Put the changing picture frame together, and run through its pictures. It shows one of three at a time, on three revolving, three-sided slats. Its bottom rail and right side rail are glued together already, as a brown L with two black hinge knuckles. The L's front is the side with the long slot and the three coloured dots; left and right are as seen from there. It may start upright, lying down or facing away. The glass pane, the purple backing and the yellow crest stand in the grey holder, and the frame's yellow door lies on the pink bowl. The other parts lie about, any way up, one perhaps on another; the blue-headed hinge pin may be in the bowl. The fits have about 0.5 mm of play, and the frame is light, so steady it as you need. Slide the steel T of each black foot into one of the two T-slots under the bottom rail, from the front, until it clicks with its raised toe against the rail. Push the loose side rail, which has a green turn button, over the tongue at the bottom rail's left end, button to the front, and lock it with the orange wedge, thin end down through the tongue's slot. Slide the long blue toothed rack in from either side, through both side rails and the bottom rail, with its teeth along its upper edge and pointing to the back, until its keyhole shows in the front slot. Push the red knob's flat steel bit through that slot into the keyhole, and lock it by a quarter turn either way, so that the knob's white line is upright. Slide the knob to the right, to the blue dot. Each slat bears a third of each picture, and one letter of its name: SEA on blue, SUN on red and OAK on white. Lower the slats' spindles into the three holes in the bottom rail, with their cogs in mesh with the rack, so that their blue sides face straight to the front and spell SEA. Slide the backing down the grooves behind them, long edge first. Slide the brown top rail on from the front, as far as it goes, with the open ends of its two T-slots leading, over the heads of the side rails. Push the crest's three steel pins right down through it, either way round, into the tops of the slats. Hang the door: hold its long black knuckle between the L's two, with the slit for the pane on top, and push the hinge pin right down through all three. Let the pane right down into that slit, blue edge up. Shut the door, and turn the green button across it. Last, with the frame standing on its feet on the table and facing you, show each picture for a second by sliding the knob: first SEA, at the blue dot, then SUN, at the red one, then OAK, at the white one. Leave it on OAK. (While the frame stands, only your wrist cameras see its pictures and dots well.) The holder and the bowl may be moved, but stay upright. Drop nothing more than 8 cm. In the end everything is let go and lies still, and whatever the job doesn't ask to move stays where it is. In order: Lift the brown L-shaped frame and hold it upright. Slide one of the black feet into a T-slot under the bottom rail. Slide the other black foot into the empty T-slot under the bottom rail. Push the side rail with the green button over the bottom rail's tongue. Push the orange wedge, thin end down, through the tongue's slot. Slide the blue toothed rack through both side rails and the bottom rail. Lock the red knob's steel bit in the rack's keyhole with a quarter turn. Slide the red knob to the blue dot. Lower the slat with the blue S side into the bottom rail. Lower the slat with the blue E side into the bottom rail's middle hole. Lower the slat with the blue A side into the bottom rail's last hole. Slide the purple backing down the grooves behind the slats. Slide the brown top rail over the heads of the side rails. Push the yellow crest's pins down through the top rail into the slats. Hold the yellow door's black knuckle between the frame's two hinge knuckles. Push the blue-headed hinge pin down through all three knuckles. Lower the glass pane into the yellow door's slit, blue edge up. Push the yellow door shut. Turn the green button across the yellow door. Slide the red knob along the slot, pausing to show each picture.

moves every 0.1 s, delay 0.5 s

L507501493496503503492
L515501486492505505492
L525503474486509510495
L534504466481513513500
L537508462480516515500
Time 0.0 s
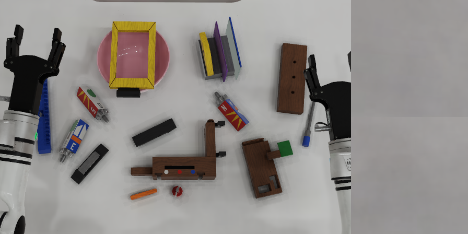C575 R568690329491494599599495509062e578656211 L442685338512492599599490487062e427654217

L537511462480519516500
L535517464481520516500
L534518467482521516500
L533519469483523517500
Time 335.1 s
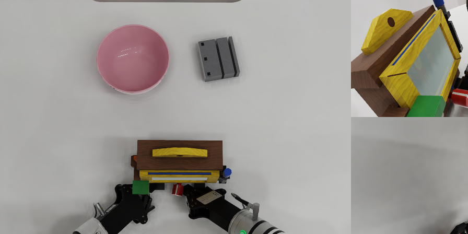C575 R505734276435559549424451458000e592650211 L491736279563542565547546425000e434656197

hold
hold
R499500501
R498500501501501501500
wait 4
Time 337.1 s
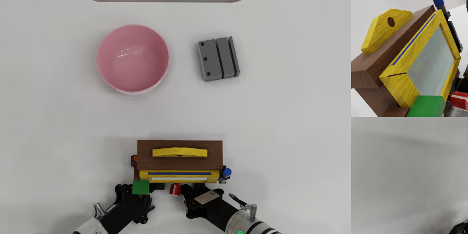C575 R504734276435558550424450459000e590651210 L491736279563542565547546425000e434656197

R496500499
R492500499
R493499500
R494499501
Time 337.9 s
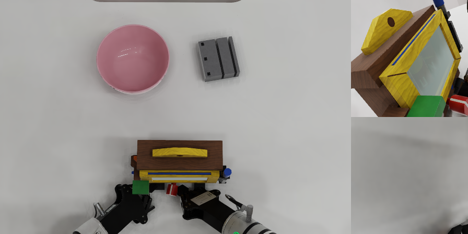C575 R502734276435558550424450459000e589652209 L491736279563542565547546425000e434656197

R495499501
R497499501
hold
hold
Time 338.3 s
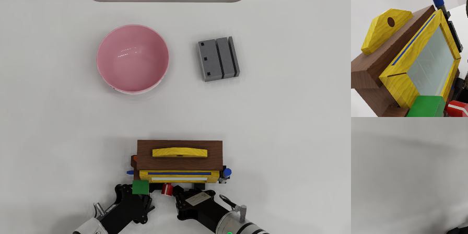C575 R499734276436559549423451458000e586653207 L491736279563542565547546425000e434656197

hold
hold
hold
hold
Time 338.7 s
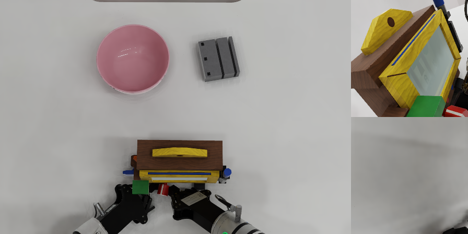C575 R498734276436558549423451458000e585653207 L491736279563542565547546425000e434656197

hold
hold
hold
hold
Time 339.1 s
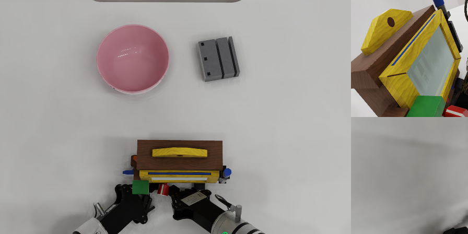C575 R498734276436559550423451459000e585653207 L491736279563542565547546425000e434656197

hold
hold
hold
hold
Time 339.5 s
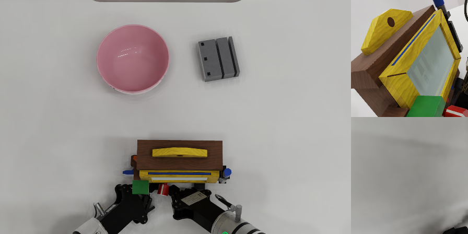C575 R498734276436559550423451459000e585653207 L491736279563542565547546425000e434656197

hold
R506499499 L496497496
R512497498 L492494492
R519492492 L486489488
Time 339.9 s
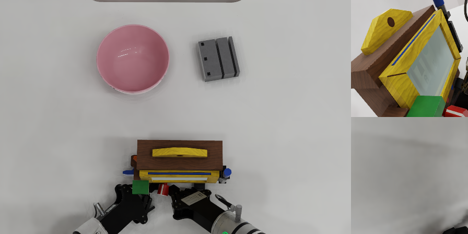C575 R498734276436559550423451459000e585653207 L491736279563542565547546425000e434656197

R520487487 L484487486
R513491490 L488491490
R512486491499500500530 L489485491500499499530
R514478489499500500530 L487476488500499499530e478485477
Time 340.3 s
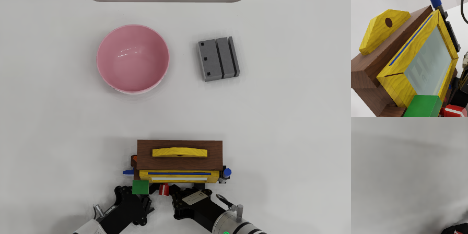C575 R499733276436558550423451458000e586653206 L490736277563543565547545424000e433655195

R514479491500500500523 L487477489501500500523e478485479
R510483493500500500505 L492481491501500500506
R506491497 L497488497
R503498499 L499494500
